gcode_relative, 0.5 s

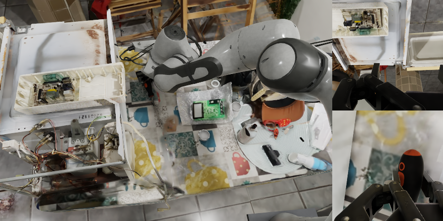R 650 8 30, 11 28 -95, 28 -93 -24, 37. L 352 402 582, 49 -2 -87, 0 100 -2, 89. Camera 65 10 904, 45 -8 -89, -9 -100 4

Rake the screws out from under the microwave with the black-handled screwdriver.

T1 G91 G1 X26.4 Y-25.4 Z16.1 A-0.2 B-0.1 C-16.8 S0.0
T2 G91 G1 X0.0 Y0.0 Z0.0 A0.0 B0.0 C0.0 S88.7
